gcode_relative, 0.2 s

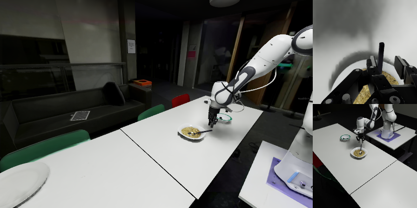R 466 -60 104, 0 1 -100, -69 72 1, 36. Camera 154 828 609, 67 -64 -38, -68 -73 3

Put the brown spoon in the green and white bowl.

G91 G1 X0.0 Y0.0 Z0.0 A0.0 B0.0 C0.0 S36.2
